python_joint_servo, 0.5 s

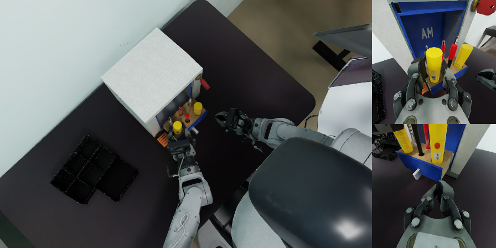R joints -114 -63 77 -119 -77 -2 10, 358 -141 107, 85 41 -34, 44 -90 1, 0. L joints 63 -57 -21 -106 55 36 8, 426 -1 188, 87 -49 -7, -49 -87 -1, 32. Camera 253 126 1334, 14 -13 -98, -70 -71 0
right.servo_j([-1.998, -1.104, 1.348, -2.075, -1.346, -0.040, 0.175])
right.gripper.move(0.000)
left.servo_j([1.097, -0.986, -0.358, -1.845, 0.956, 0.620, 0.144])
left.gripper.move(0.032)

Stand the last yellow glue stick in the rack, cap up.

left.servo_j([1.113, -1.007, -0.355, -1.789, 0.953, 0.599, 0.186])
left.gripper.move(0.027)
